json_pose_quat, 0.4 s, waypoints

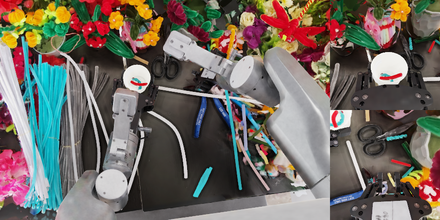R 397 -81 55, 40 27 -88, 80 -57 19, 21. L 393 57 40, 91 -28 -31, -30 -95 0, 54. Camera 123 35 1035, 19 -3 -98, -14 -99 0
{"right": {"position": [0.397, -0.081, 0.055], "rotation": [0.023, -0.850, -0.465, -0.247], "gripper": 0.021}, "left": {"position": [0.393, 0.057, 0.040], "rotation": [0.089, 0.801, -0.121, 0.580], "gripper": 0.054}}

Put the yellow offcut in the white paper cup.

{"right": {"position": [0.389, -0.100, 0.050], "rotation": [0.003, -0.847, -0.474, -0.241]}, "left": {"rotation": [0.090, 0.800, -0.121, 0.580], "gripper": 0.053}}
